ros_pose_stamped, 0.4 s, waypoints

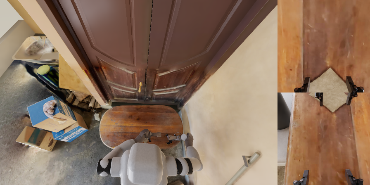R 224 -299 48, 0 64 -77, 100 0 0, 70. L 255 -101 29, 0 -19 -98, -100 -4 0, 70. Camera 59 23 1519, 48 0 -88, -1 -100 -1
right_pose: {position: {x: 0.2242, y: -0.2986, z: 0.0475}, orientation: {x: -0.666, y: -0.663, z: -0.242, w: 0.241}}
right_gripper: {position: 0.0702}
left_pose: {position: {x: 0.2553, y: -0.1009, z: 0.0289}, orientation: {x: 0.717, y: -0.691, z: 0.069, w: 0.068}}
left_gripper: {position: 0.0702}

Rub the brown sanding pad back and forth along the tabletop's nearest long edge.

right_pose: {position: {x: 0.2244, y: -0.2980, z: 0.0475}, orientation: {x: -0.664, y: -0.665, z: -0.241, w: 0.242}}
left_pose: {position: {x: 0.2544, y: -0.1099, z: 0.0253}, orientation: {x: 0.707, y: -0.702, z: 0.066, w: 0.065}}
